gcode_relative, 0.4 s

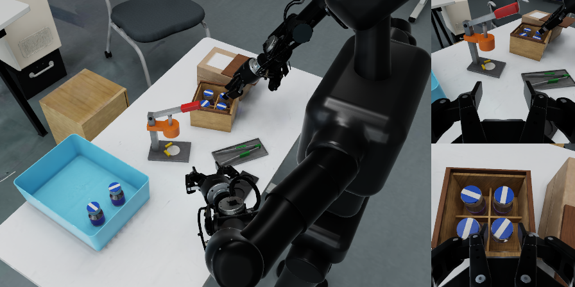R 457 -225 99, 57 14 -81, 30 -95 5, 46. L 314 160 180, 64 -63 -43, -70 -71 0, 61. Camera -55 756 1068, 33 -58 -75, -86 -50 1

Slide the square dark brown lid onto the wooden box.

T1 G91 G1 X-50.6 Y-51.4 Z36.8 A20.8 B-4.4 C-12.6 S31.6
T2 G91 G1 X0.0 Y0.0 Z0.0 A0.0 B0.0 C0.0 S61.5
